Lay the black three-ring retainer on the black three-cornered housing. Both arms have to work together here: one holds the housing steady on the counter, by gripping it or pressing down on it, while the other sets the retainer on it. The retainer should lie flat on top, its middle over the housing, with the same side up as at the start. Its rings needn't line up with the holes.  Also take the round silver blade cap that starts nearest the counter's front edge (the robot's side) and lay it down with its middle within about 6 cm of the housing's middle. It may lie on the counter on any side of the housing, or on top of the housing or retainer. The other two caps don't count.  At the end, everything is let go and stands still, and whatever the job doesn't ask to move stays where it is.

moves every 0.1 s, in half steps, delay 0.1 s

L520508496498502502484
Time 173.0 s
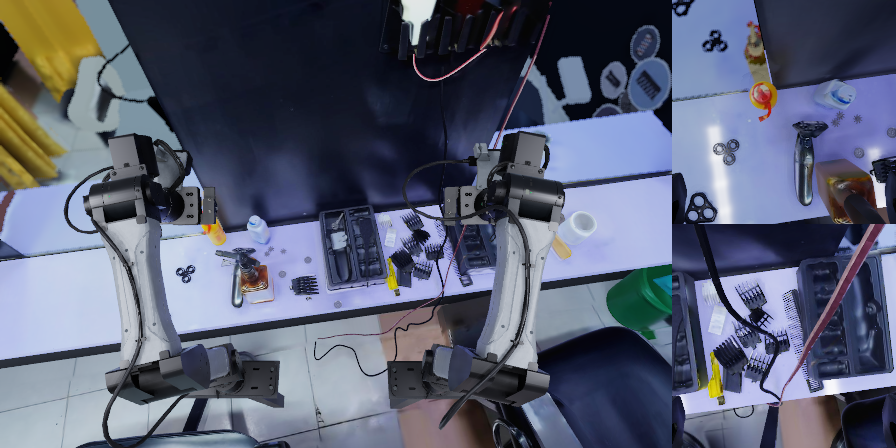C564 R563678341499590544600500501098 L425678345501589546600499500098

L539516494496502504484
L559526488493502505477
L566524486495500508484
L570520485497498510492
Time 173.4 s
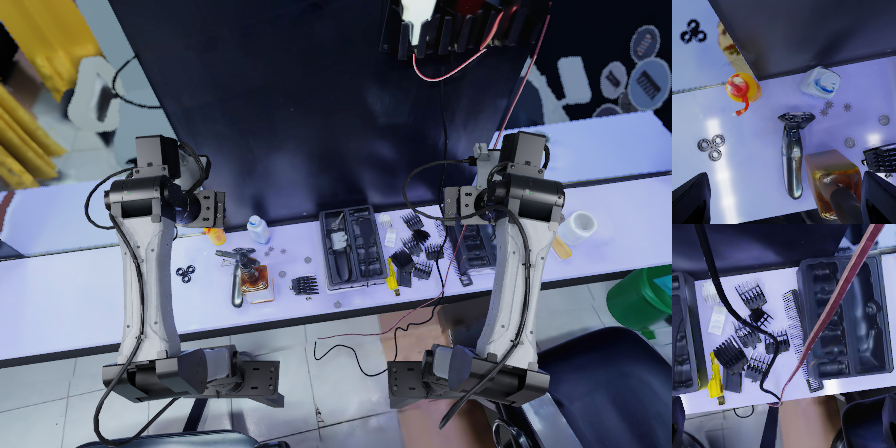C564 R563678341499590544600500501098 L435683343503592540600500493067

L539508490501492508500
L537512490501490506484
L547516491501492508484
L565524488499496508493
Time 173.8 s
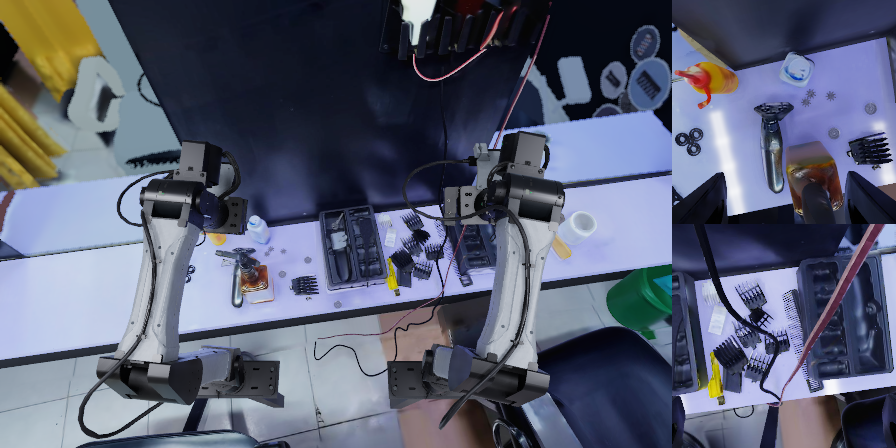C564 R563678341499590544600500501098 L445687341500593536600504491051

L545514492501494506500
L543520494499492506484
L551528493497492508484
L565540492495494510492
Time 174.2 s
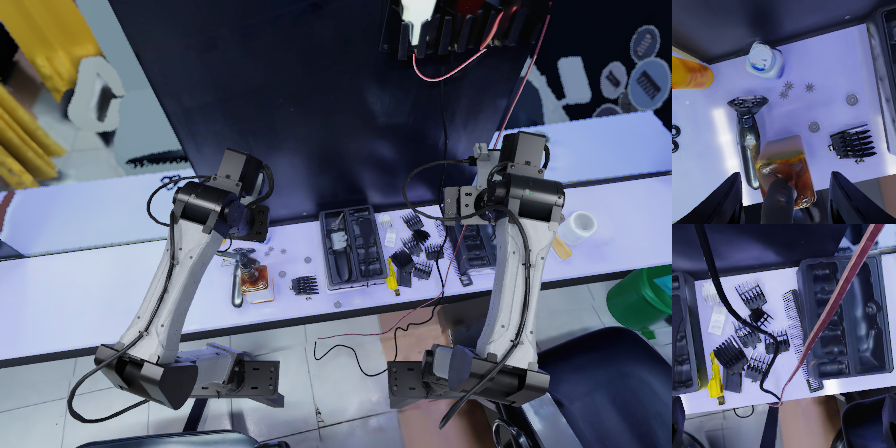C564 R563678341499590544600500501098 L456691339498594535599506488036

L545530496497492508500
L541530492501490506500
L548534487502490504500
L558542480500492504500
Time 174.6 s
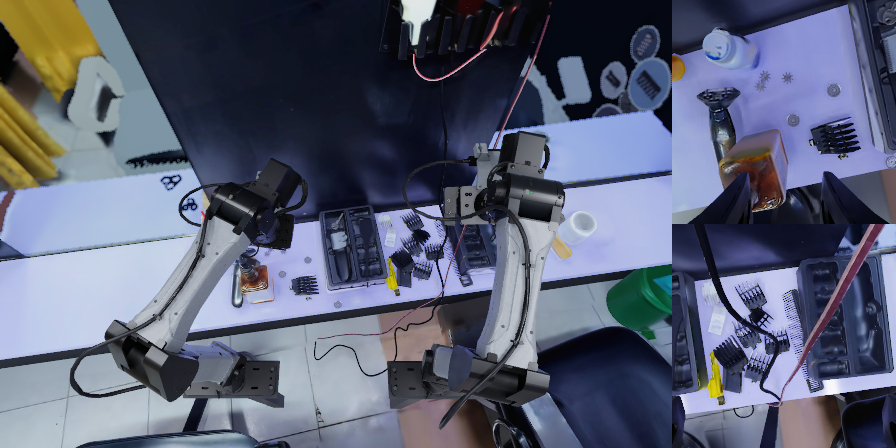C564 R563678341499590544600500501098 L465697336495595532599509487035

L541534488500490504500
L538536484502488502500
L540542478504488500500
L547552466502490500500
